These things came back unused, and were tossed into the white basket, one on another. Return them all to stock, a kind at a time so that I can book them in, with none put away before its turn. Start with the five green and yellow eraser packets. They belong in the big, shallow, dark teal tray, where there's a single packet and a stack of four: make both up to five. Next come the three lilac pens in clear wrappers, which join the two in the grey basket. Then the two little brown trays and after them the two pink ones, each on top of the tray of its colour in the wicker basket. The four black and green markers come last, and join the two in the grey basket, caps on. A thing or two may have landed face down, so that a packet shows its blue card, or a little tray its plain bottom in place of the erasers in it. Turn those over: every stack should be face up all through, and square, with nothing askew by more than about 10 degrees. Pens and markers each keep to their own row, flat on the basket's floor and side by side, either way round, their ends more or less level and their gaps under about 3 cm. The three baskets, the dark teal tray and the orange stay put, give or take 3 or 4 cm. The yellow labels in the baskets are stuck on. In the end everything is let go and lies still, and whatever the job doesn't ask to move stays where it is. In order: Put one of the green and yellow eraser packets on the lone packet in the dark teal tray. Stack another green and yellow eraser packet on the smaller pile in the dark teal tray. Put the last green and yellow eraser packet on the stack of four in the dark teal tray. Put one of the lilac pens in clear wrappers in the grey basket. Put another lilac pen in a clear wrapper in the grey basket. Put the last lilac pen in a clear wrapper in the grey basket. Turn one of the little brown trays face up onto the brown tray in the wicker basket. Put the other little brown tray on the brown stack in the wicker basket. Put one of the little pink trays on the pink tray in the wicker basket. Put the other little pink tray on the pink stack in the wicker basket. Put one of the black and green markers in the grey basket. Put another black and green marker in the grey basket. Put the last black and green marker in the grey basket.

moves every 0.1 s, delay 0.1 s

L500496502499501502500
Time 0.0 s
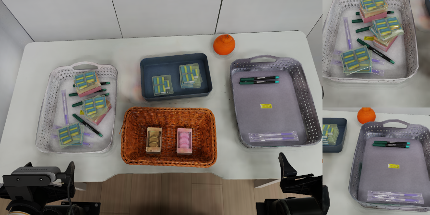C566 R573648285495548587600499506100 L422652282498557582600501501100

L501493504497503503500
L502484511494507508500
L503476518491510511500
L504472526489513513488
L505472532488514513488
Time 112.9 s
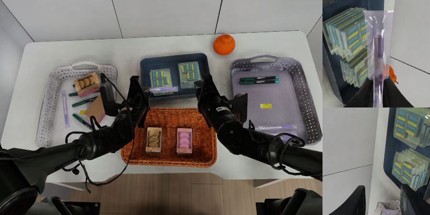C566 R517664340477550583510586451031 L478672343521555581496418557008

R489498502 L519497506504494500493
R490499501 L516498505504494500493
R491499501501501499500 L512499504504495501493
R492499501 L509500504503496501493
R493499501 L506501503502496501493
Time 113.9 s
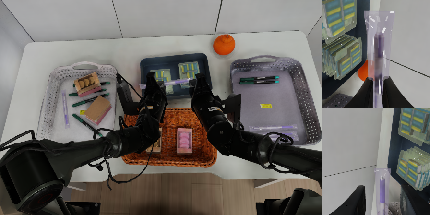C566 R514663340480549585509587452031 L489670346516548586488415551008

R498500500 L501502501501497501493
L499503501501498502493
L498504501501499503493
L498504500
L499504500
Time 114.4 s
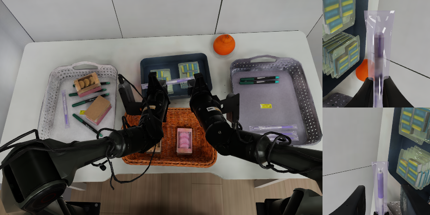C566 R513663341480549585510587452031 L490669346515548586486414550008

L499503500
hold
hold
hold
hold
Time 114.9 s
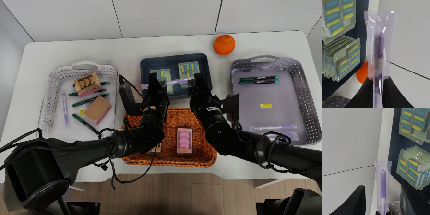C566 R513663341480549585510587452031 L490670346514548587487414549008

R499502502
R497503504
R494505508
R491506512
R489507515
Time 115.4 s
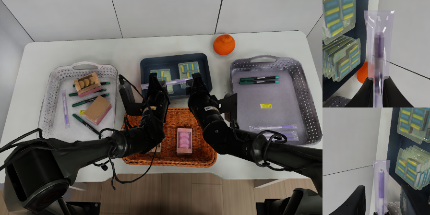C566 R512664341480550585510587451031 L490670346514548587488414549008

R490508515
R492507513
R493506511
R494504509
R495504508
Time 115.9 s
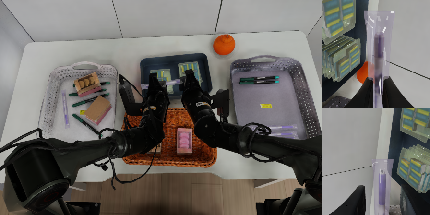C566 R508667346481549585510587452031 L490670346514548587488414549008

R495504508
R496503506
R496503506
R496503506
R497502505
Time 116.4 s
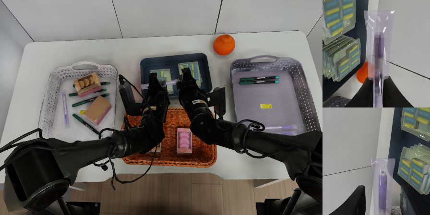C566 R506669349481549585510587452031 L490670346514548587488414549008

R499501503
R500501502
hold
hold
hold
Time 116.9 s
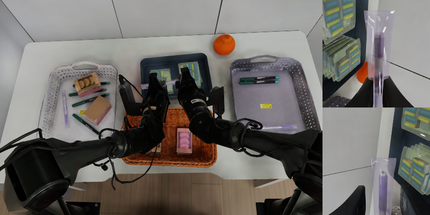C566 R505669349480549585510587452031 L490670346514548587488414549008

hold
hold
R500500500500500499468
R500500500500500499468
R500500500500500499483
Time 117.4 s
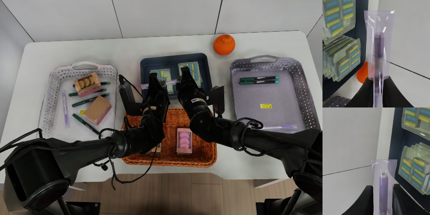C566 R505669350480549585510587452017 L490670346514548587488414549008

R500499500500500499493
R500499500500500499493
R500500500500500499493
hold
hold
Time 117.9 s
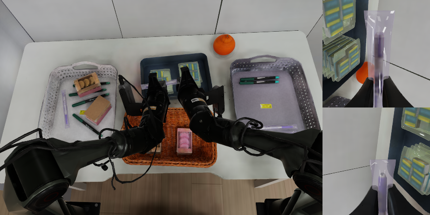C566 R505669350480549585511587452008 L490670346513548587487414549008

hold
hold
L500500500500500500521
L500500500500500500521
L500500500500500500515
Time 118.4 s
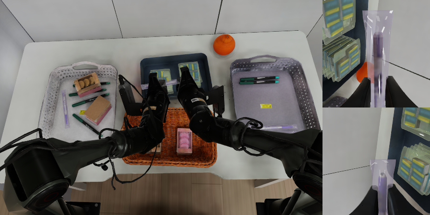C566 R505669350480550585511587452008 L490670346513548587488414549019

hold
hold
hold
hold
R506499500 L498498496
R511498501 L495497493
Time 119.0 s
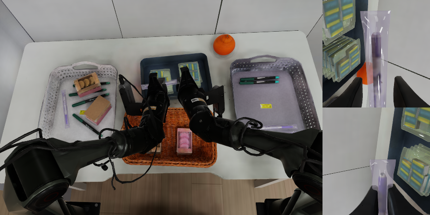C566 R505669350480549585511587452008 L490670346513548587488414549028

R524499501 L487495487499501501500
R535500500499498500492 L479493484500502502500
R541505496496497500492 L475495487500505506500
R541509492494496500492 L474500491499507508500
R537511490493495500492 L476503496499509510500
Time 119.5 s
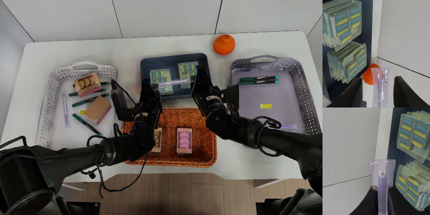C566 R518670351481551584510586450008 L484670341514549586493414551028

R537512488492496500492 L475505498499509511489
R538513487491497500492 L474506499499510511489
R539513485490497500492 L473506499498510512494
R528510487492497500492 L481504499499508508500
R528509487493498500492 L480504499499508509500
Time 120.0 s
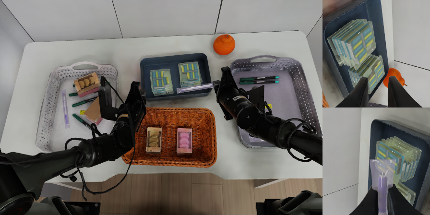C566 R534675348480560577511580441008 L473673340517555582512416553017

R532509486492500500492 L476506499498509510500
R539511485491501500492 L473508499498510512500
R528509487492500500492 L479505499498507509500
R529509486492501501492 L479505498498507509500
R533509485491502501492 L476506498498508510500
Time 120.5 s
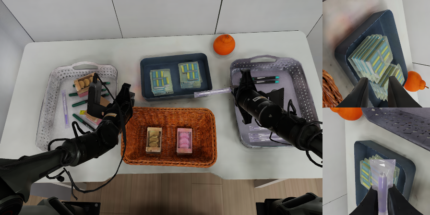C566 R547677345481567572510574434008 L464676339517560578526420555017

R539511483490503501492 L470509498497509512500
R528509485492501500492 L478506498498507509500
R527509485491502501492 L478506498497507509500
R531509485489503501492 L475506498496507510500
R538510484488504501492 L470508498496508512500
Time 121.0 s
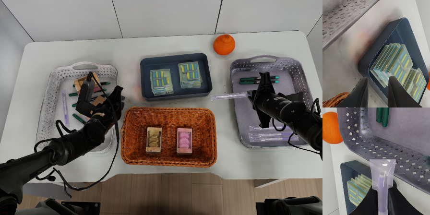C566 R562681341485575564505566425008 L455680338517566573542428555017

R527506488491503500492 L477506498497507509500
R527507488490503500492 L476507497496507509500
R531510488487503500492 L473508497495507511500
R536513486485503501492 L470509497494508512500
R535520485481502502492 L465510497493510513500
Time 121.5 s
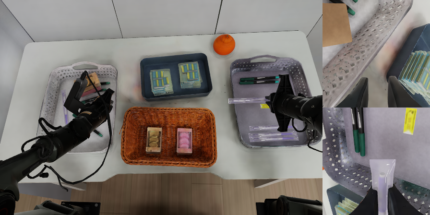C566 R576684337489584554499554416008 L444685337514574566557440555017

R532525484478501503492 L462511498491510514500
R522520487482500502492 L471507500493509511500
R519524487481499503492 L470509499492509512500
R519528487479499504492 L466512498490510512500
R514523489483499503492 L472509499491507509500
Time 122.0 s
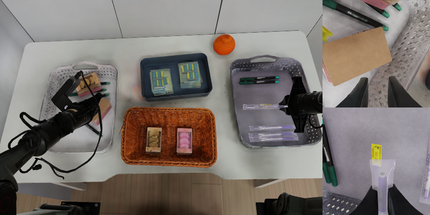C566 R589693334489594533497532405008 L431689336509582556573457552017

R513525488482498503492 L470510499490509510500
R514529487479497504492 L467511499489511511500
R515535488480497504492 L461514497487514512500
R513536487483497503492 L459514496486515512500
R506531489489498502492 L462513496485515511500
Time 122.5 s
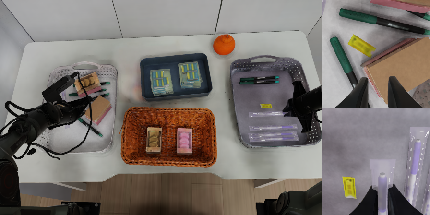C566 R595706332485598509499509400008 L417694335503591542586476546017

R502524492493499502492 L467511497487513510500
R501517494496500501492 L473508497489511508500
R501511497 L477506497491509506500
R501507498 L481505498492507505500
R500505497 L484504498494506504500
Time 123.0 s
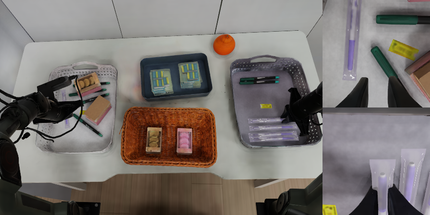C566 R596714330483599501499501400008 L407698334499596527594492534017

R500503497 L486503498495505504500
R499503496 L487503498495504503500
R499503496 L489502499496503502500
R499502496 L490501499496503502500
R499502495 L490501499496503502500
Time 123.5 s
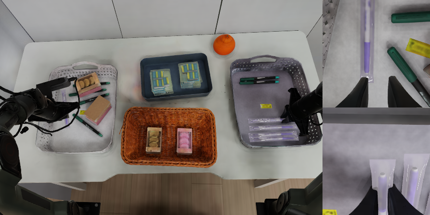C566 R597715330484599502499502400008 L402700334496598520596498527017

R499501495 L490501499496503502500
R499501495 L492501499498502502500
R499501496 L494500499
R499501497 L496500500
R499501497 L497500500
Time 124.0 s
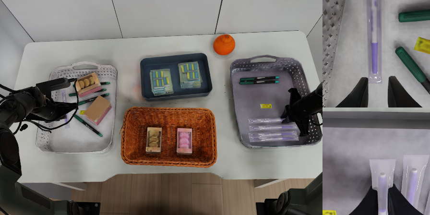C566 R597715330484599502500502400008 L400701334495598517597501524017

R499501497 L497499500
R499501498 L497499500
L497499500
L498499500
hold
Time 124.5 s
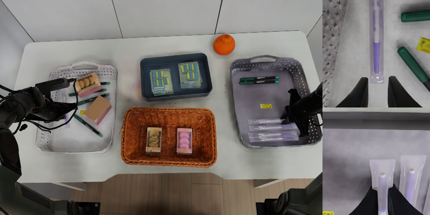C566 R597715329483599501500501400008 L399701333494598517597501524017

hold
hold
hold
R499500500500500500514 L500504501
R499500500500500500507 L499507502
R499497500 L499515504
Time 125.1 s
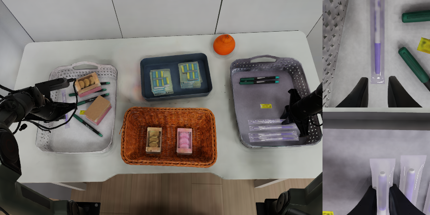C566 R597716329483599501500501400014 L399701333494598516597501524017

R499494500 L498521506
R500486500 L497525507
R500478500 L497526506501499500500
R502467502 L498523504
R504460503 L500520502
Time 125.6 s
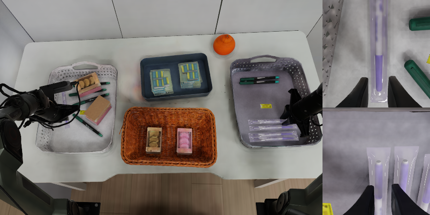C566 R596712328482598500500500400015 L398710335495599516597502524017

R506454504 L500514501
R508454503 L501510500
R507465502 L501506499
R506474501 L501504499
R505478501 L501503499
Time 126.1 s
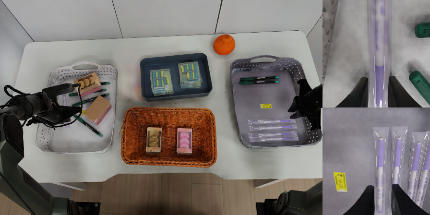C566 R597698329482598500500500400015 L398714336494599516597502524017

R504483502 L501503498
R504488502 L501503498
R504492503 L501502499
R504493503 L501502499
R504493503
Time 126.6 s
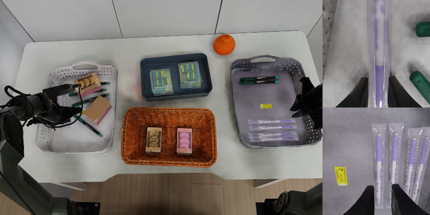C566 R597695328482598499500499400015 L398714336494598516597502524017

R504493503
R504494502 L500501499500500500483
R502497501 L500500499500500500483
L501500499500500500493
L500501499500500500493
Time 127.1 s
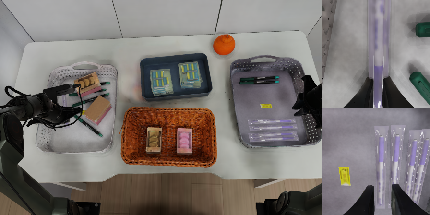C566 R598693329483599501500501400015 L398715336494598517597502524008

L500500499500500500493
L500496499
L501492499
L501487499
L500483500
L499481501
L499482502
L499482504
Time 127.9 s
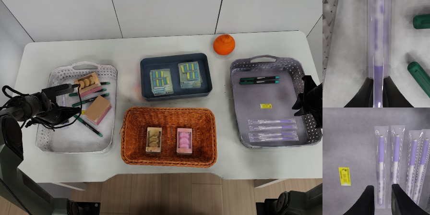C566 R598693329483599501500501400015 L398712334495599515597502524008

L499486505
L498486505
L498485505
L498484505
L499486505
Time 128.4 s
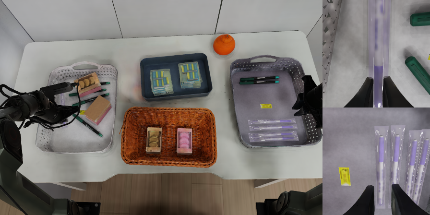C566 R598693329483599501500501400015 L398709334495599515597501524008

L499489505
L499491505
L498491505
L498491505
L498493504
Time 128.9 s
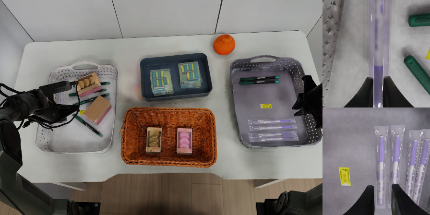C566 R598693329483599501500501400015 L398708334495599515597501524008

L499496502
L500498501
hold
hold
hold
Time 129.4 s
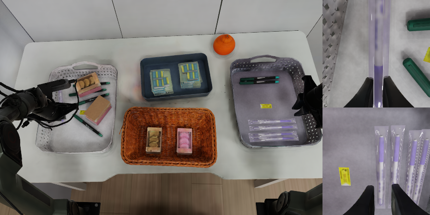C566 R598693329483599501500501400015 L398706335494598516597502524008

R493497502501498500517 L504494500501502500493
R486495504501497499517 L509488500502505501493
R474490506502496499508 L517479500503509502493
R464488507503495499500 L525474498503513503493
R463489505503494499500 L526475496503514503493
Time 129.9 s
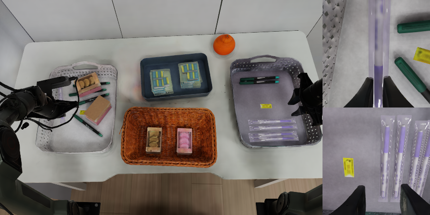C566 R595691330484599502502503400031 L400701336494598520597502522008

R462489505503494499500 L527477495503515504493
R461488506503494499500 L528479495502516504493
R459487507504494499500 L530479495502516504493
R472492504503496499500 L521487496501512502493
R472491505503496499500 L522492496500512502493
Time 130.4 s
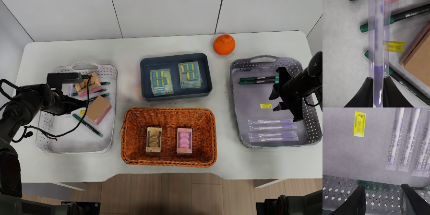C566 R577685333485599506512508401031 L411689337494596528600506502008

R468490506504495499500 L525494495500514502493
R462487507505495500500 L531493495500516503493
R472489507505496500500 L522496496499512503493
R472488509505497500500 L523498496499512503493
R468487510505496501500 L526499497498514502493
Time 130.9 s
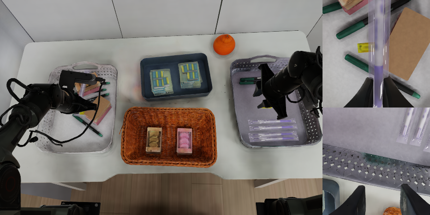C566 R564681335485598509518512402031 L421685336496595530598509485008

R461484511506495501500 L532498498498516502493
R472488508505497501500 L524499499499512502493
R471488508505497501500 L524499499499512502493
R467487509506497502500 L527500499499513503493
R461484511507496502500 L532500499498516503493
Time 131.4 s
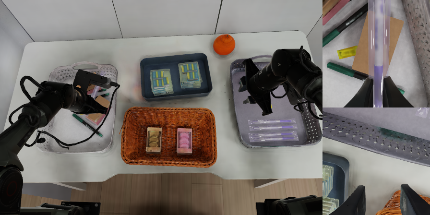C566 R552676337483598514523518404031 L431684335499596529594511469008

R471488509505497502500 L524501499498512503493
R471488509504498502500 L526503499498513503493
R467488509504498503500 L532504498498515504493
R465489508504498503500 L533504498498516503493
R472493506503498502500 L537503498498518504493
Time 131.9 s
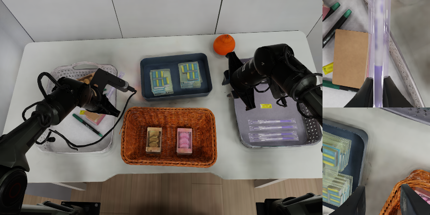C566 R538670340479596521526526407031 L443683335501596528587513452008

R479496505 L540503498498519504493
R486498505501499501500 L537503498499517504493
R491500504 L537503498499517504493
R495502503 L539503498499517505493
R496503502 L538503498499516505493
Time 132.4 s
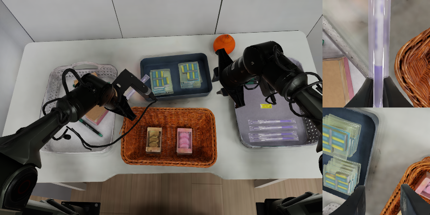C566 R532667341477595523526529408031 L458682335504596528573516434008

R497503502 L540503498500517505493
R497503502 L541503498501517505493
R497503502 L542502498501517505493
R498501501 L543501497501517504493
L544500497502516504493
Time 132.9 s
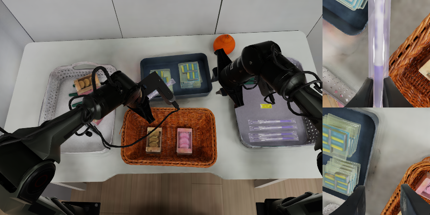C566 R531668342477595522527528408031 L475681335505596529556521420008

L543500497502516504493
L531501498501511503493
L526501498501509503493
L523501498502508503493
L523501497502508502493
